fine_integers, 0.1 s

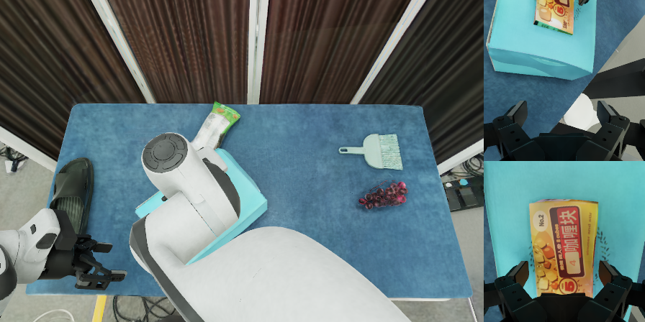R 421 125 134, 1 0 -100, -71 -71 0, 85. L 267 281 172, 5 -58 -81, -59 -67 44, 85. Camera 256 -8 868, 36 4 -93, 9 -100 -1
42083,12467,13438,-28979,12044,-65,8492,26664,28070,17198,24303,-7732,3200,8457

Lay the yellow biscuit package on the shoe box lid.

41927,11634,17785,-29000,12053,0,8452,26682,28080,17209,24297,-7728,3194,8497
